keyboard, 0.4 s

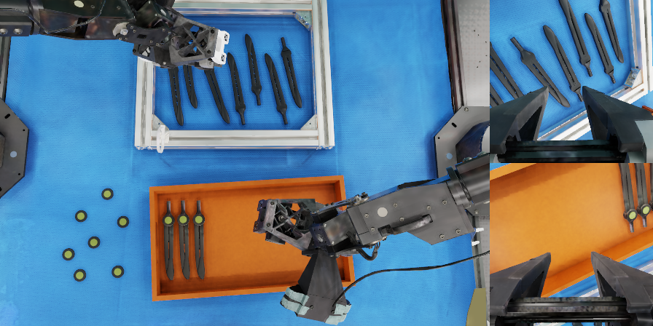R 90 682 25, -33 94 -4, -92 -31 23, 42. L -33 682 309, 51 85 12, 85 -47 -22, 34. Camera 787, 4 98 19, 100 -4 0

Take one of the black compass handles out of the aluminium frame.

R> d10 r6 s2 i8 q9 l12 x1 L> a2 f16 w4 k10 q9 j9 x6
